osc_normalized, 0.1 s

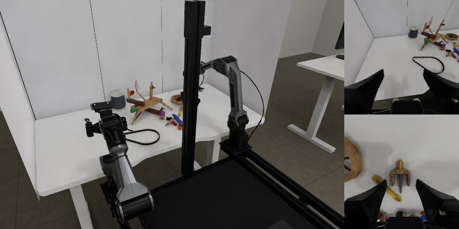R 341 -243 37, 1 -4 -100, -97 -24 0, 70. L 111 295 190, 84 -6 -54, -10 -99 -4, 100. Camera -711 420 705, 77 -40 -50, -46 -89 0

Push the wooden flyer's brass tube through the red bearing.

[-0.002, 0.000, -0.019, 0.000, 0.000, 0.000, -0.43, 0.000, 0.000, 0.000, 0.000, 0.000, 0.000, -1.00]
